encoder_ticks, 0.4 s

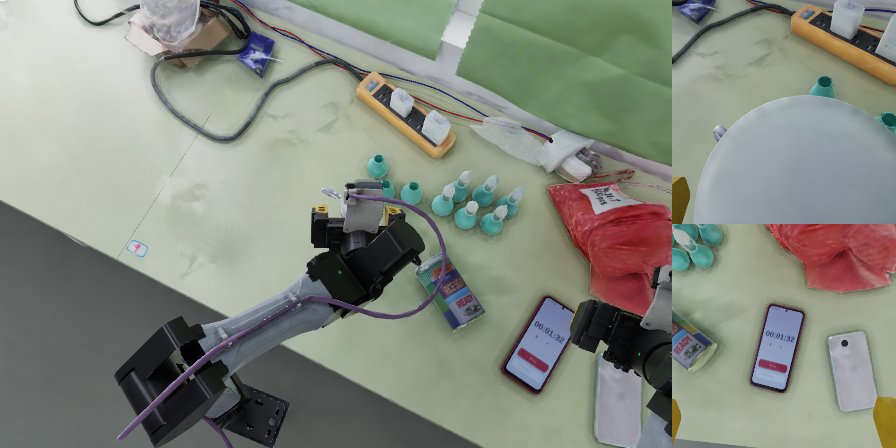R joints -13 78 97 -83 -7 -12, 279 -273 292, 45 3 -89, 1 -100 -2, 93. L joints -33 84 53 -20 -43 -37, 359 127 150, 76 32 -57, 35 -93 -5, 93. Camera 36 39 1049, 31 12 -94, 36 -93 0
1900,2935,3148,1106,1966,1917,93,1669,3004,2653,1818,1558,1628,93

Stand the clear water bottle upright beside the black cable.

1900,2935,3147,1106,1966,1917,93,1670,3008,2647,1841,1590,1635,35
